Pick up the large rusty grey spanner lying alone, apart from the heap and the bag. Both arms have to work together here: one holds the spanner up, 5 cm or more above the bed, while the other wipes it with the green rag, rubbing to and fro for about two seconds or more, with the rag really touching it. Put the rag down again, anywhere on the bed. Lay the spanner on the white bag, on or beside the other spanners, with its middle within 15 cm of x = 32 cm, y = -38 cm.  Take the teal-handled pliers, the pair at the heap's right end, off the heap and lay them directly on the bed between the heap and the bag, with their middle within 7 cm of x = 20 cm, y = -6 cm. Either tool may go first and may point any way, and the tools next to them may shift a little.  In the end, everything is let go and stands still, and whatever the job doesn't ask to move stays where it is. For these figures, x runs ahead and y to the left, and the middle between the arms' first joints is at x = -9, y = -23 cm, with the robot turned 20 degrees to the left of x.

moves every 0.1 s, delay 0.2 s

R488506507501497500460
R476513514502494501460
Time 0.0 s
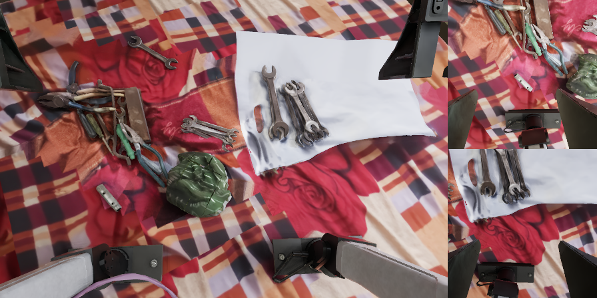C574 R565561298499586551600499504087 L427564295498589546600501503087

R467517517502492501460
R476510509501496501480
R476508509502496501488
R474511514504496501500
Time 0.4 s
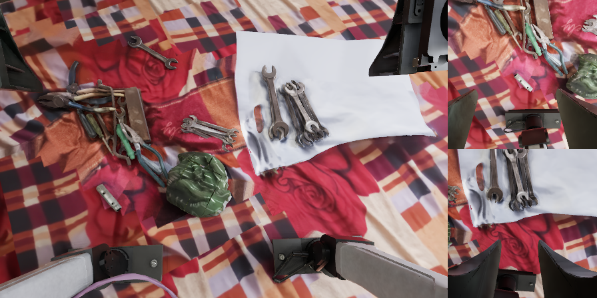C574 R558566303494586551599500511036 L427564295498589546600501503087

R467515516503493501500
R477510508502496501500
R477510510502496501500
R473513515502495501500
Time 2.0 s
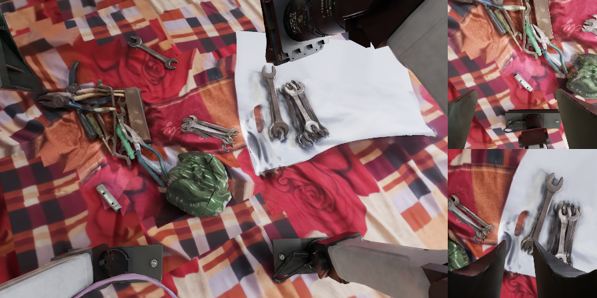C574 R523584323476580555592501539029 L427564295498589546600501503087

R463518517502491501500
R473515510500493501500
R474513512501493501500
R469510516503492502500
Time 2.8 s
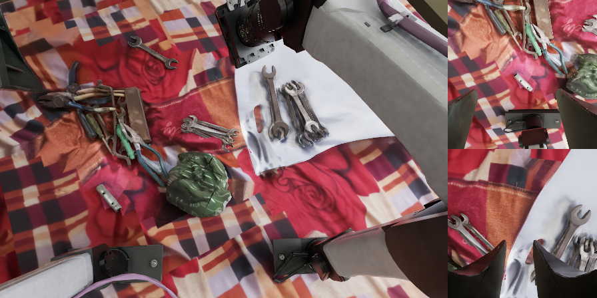C574 R506597332469580552587501550029 L427564295498589546600501503087

R458503524507488504500
R468503515504490503500
R468504515503490502500
R464501520505490503500
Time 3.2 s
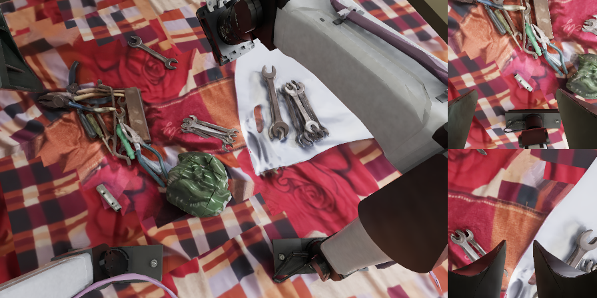C574 R498602338464578552583501556029 L427564295498589546600501503087

R457504523506488504500
R467503514505490503500
R467504514504490502500
R463502518505490503500
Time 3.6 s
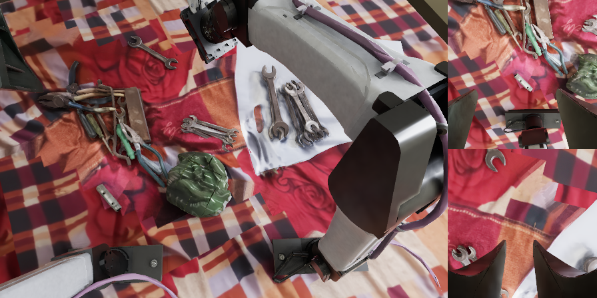C574 R489607343460577550578501562029 L427564295498589546600501503087

R456506522506488504500
R467505514504490503500
R467506513504490502500
R463503518505489503500
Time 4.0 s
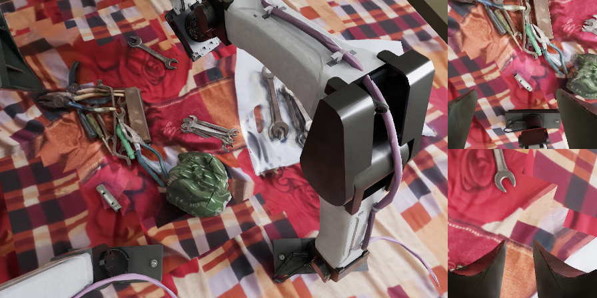C574 R480611348455575548573500568029 L427564295498589546600501503087

R459504519506488503500
R467506511504490502500
R471506508503491502500
R474501509503491502500
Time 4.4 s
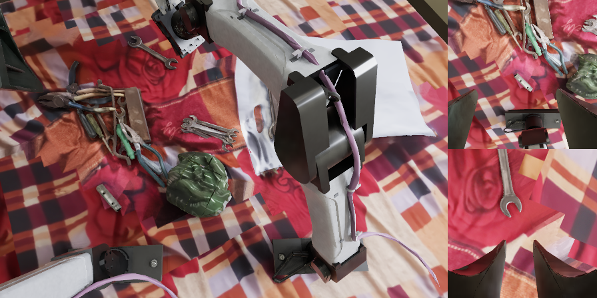C574 R472615354451573547568499573029 L427564295498589546600501503087

R474499509503492503500
R477500507503492502500
R478501504502493502500
R480500503502493502500
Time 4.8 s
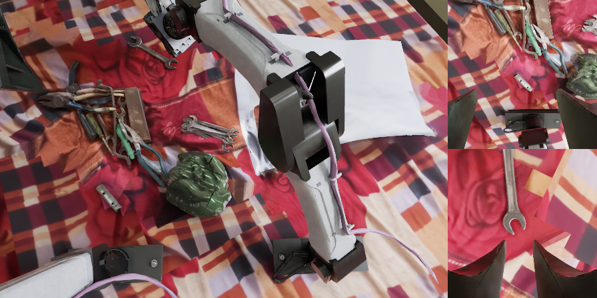C574 R466618357448572546564498577029 L427564295498589546600501503087

R482499503502494502500
R483498502503494502500
R483498502503494502500
R483499502502494502500
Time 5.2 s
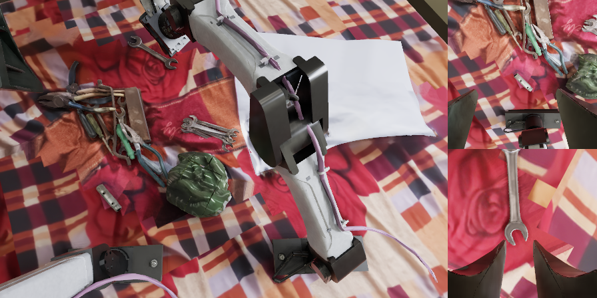C574 R463620359446572544562498579029 L427564295498589546600501503087

R485498501502495502500
R488498499502496502500
R489496498502496501500
R490496498502496501500
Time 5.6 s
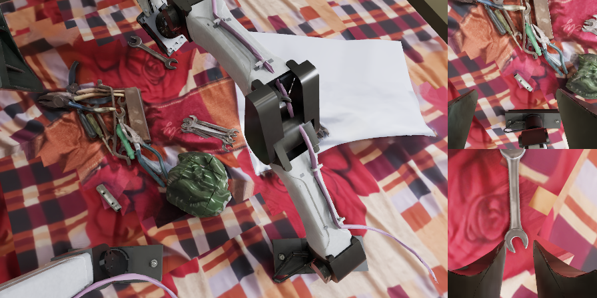C574 R461621360445571544560498580029 L427564295498589546600501503087

R490496498502496502500
R490496498501497502500
R492497499501497501500
R494497500
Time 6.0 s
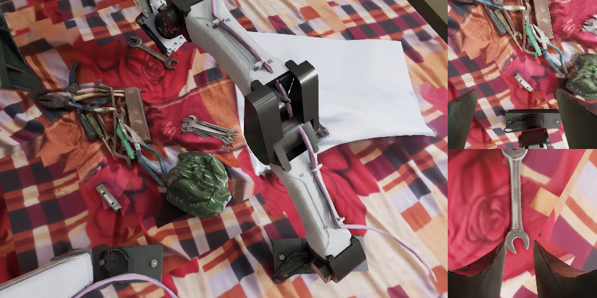C574 R460621360444571543559497580029 L427564295498589546600501503087

R498499499
hold
hold
hold
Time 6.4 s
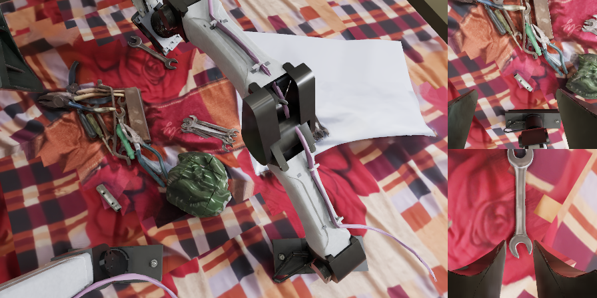C574 R458620360443570543558497582029 L427564295498589546600501503087

hold
R496510503501501500500 L507508496499498500500
R492520507502503499500 L515515492499497500500
R489529508502504498500 L521518489499496500500
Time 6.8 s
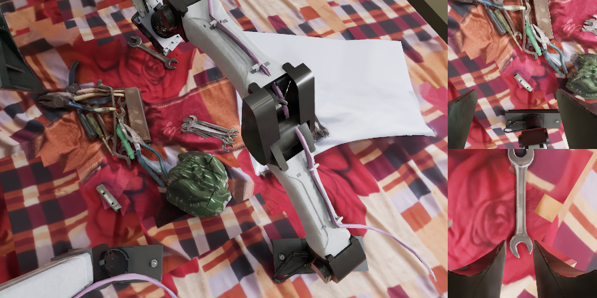C574 R458620360443570543557497582029 L427564295498589546600501503087

R490534508501505497500 L522514486501494500500
R494527508502505498500 L521513486502492500500
R497517510503505500500 L520515487502492500500
R501510508502505500500 L519516487501491501500
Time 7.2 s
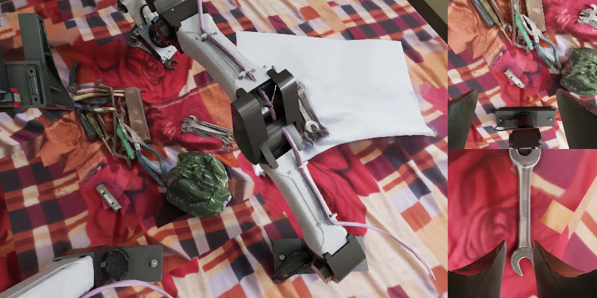C574 R454630361444571543557495582029 L434573292499591541600499504087

R503515504500504499500 L519517487501491501500
R504516502498504499500 L519517488501491501500
R504516500498504499500 L518516488502491500500
R505514500498504499492 L518516489502490500500
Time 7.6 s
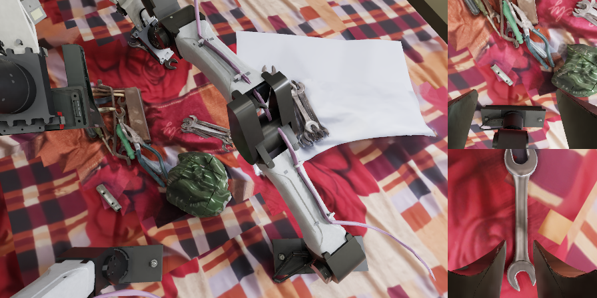C574 R453631363443568546558493581029 L442580287497592539600500508087

R505511500498504499492 L519516489502490500500
R505509499498504498491 L519517490502490500500
R505509500498504499495 L518517490502490500500
R505509500498503499493 L518517490502490500500
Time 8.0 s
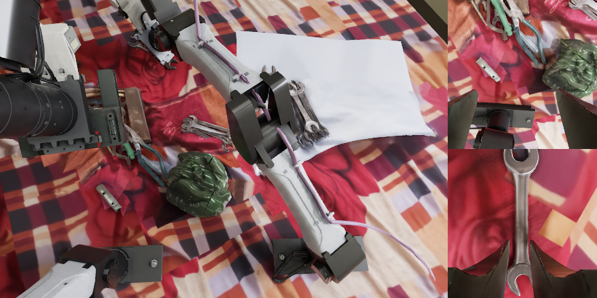C574 R453633363444568546558493581021 L449587283495593537599500514087

R503506500499502499495 L518517490502490500500
R503504499499501499494 L519517491502490500500
R502505499 L519517491502490500500
R502505498499501499494 L519517492503490500500
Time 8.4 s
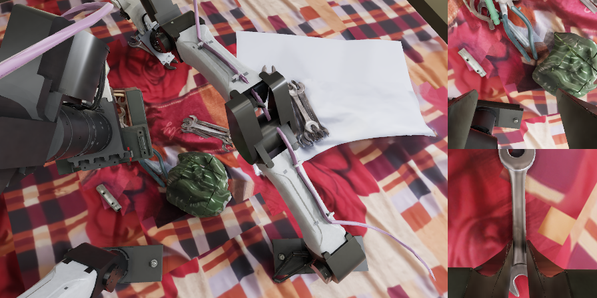C574 R454635364445569547560493580014 L457595278492594534598501519087

R502505498499501499494 L519518492503490500500
R502506498498501499488 L519519492502490500500
R502506497498500499488 L519520492502490500500
R502505497498500499488 L519521492501490500500
